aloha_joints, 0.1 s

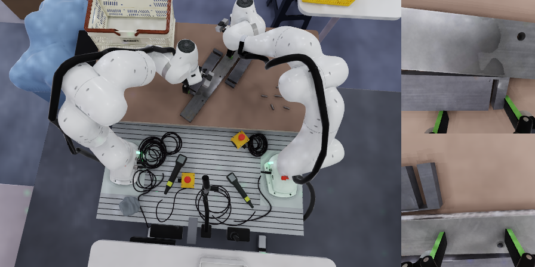R joints 20 30 7 -100 -5 127 -27, 591 -124 15, -1 -1 -100, 86 -51 0, 88. L joints -43 5 4 -139 -1 145 69, 383 103 7, 0 0 -100, -97 24 0, 88. Camera -184 13 1182, 25 1 -97, 7 -100 1
[-0.757, 0.088, 0.078, -2.432, -0.017, 2.522, 1.204, 1.00, 0.352, 0.515, 0.117, -1.747, -0.095, 2.218, -0.468, 1.00]

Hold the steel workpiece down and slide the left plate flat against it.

[-0.751, 0.159, 0.078, -2.336, -0.026, 2.496, 1.232, 1.00, 0.350, 0.531, 0.115, -1.745, -0.096, 2.230, -0.471, 1.00]
